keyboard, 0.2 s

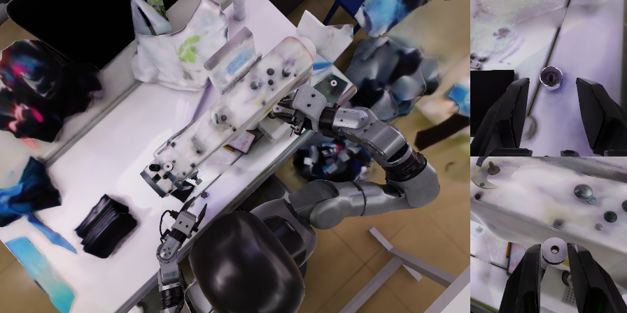R 106 534 145, -74 59 33, 43 4 90, 19. L -114 751 -100, 44 51 74, 86 0 -52, 38. Camera 792, 0 100 7, 100 0 0

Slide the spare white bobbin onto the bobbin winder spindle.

R> a22 r9 s5 q8 x7
